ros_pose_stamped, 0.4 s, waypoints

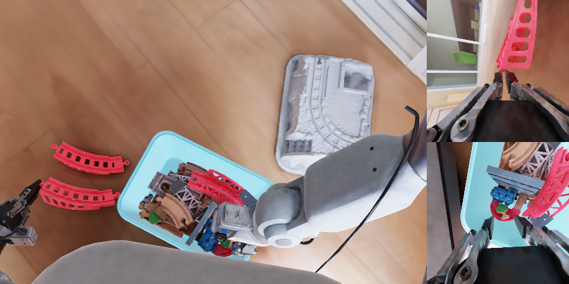R 180 -32 110, -10 21 -97, 100 3 -9, 44. L 227 440 73, 89 -29 -35, -38 -7 -92, 8. Camera 107 4 1203, 25 4 -97, 17 -99 0
right_pose: {position: {x: 0.1799, y: -0.0325, z: 0.1104}, orientation: {x: -0.695, y: -0.710, z: -0.042, w: 0.110}}
right_gripper: {position: 0.0444}
left_pose: {position: {x: 0.2266, y: 0.4398, z: 0.0735}, orientation: {x: -0.542, y: 0.616, z: -0.491, w: 0.292}}
left_gripper: {position: 0.0081}

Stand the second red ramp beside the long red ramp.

right_pose: {position: {x: 0.1800, y: -0.0326, z: 0.1104}, orientation: {x: -0.695, y: -0.709, z: -0.042, w: 0.109}}
right_gripper: {position: 0.0452}
left_pose: {position: {x: 0.2262, y: 0.4440, z: 0.0604}, orientation: {x: -0.542, y: 0.617, z: -0.488, w: 0.294}}
left_gripper: {position: 0.0000}
